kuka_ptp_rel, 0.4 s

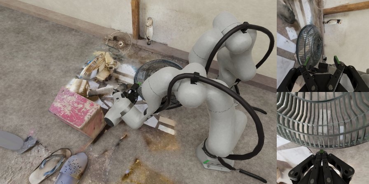R joints 50 16 -14 -148 10 170 108, 392 19 14, 11 4 -99, -98 -18 -12, 0. L joints -19 32 25 -115 -78 85 59, 525 23 165, -16 -95 -27, -5 -26 96, 90. Camera 273 738 1233, 19 -53 -83, -94 -34 0

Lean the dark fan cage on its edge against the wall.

R: PTP_REL {A1 -2.15, A2 -1.14, A3 0.36, A4 -1.81, A5 0.13, A6 0.78, A7 -2.02}
